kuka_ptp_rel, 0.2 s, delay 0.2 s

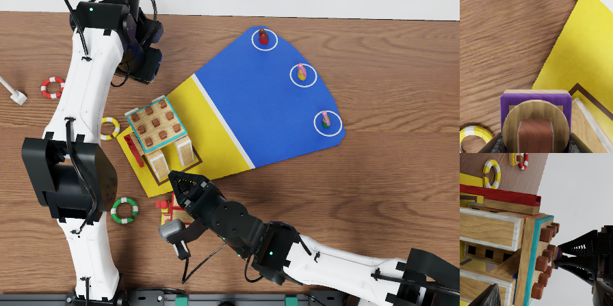R joints 65 85 35 33 16 -91, 228 115 176, 65 71 -27, 10 27 96, 49. L joints -6 124 121 -73 3 13, 473 205 166, 25 -7 -97, -30 -95 -1, 30. Camera 15 40 893, 36 -3 -93, 0 -100 3

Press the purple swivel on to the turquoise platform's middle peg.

R: GRIP(49.0)
L: PTP_REL {A1 -0.02, A2 -9.91, A3 -11.65, A4 2.14, A5 2.83, A6 12.14}
L: GRIP(0.0)
